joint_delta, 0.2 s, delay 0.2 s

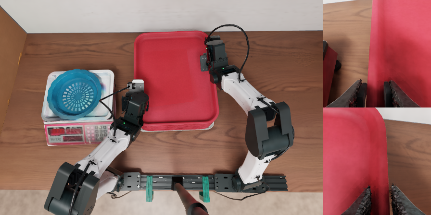R joints 16 112 79 -10 15 2, 523 -148 140, 74 -7 -67, 5 -99 16, 16. L joints -26 77 33 6 -27 -9, 356 174 139, 83 12 -54, 4 -99 -16, 16. Camera 32 45 916, 31 2 -95, 1 -100 -2

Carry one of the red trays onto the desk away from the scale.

R503476582404510497484 L502437605353498513484
